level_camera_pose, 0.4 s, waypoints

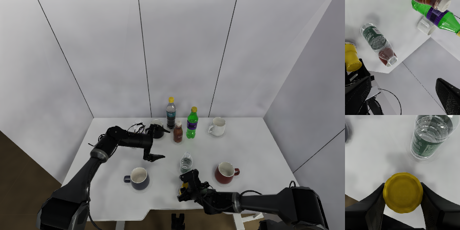R 79 772 297, -26 82 51, 90 1 44, 48. L -28 593 411, 82 52 24, 19 -64 74, 99. Camera 845, 1 71 70, 100 -1 0
R520693324474582551590501544048 L493648353582552524519436574099

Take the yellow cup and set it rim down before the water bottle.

R520693324474582551590501544070 L493648353582552524520436574100
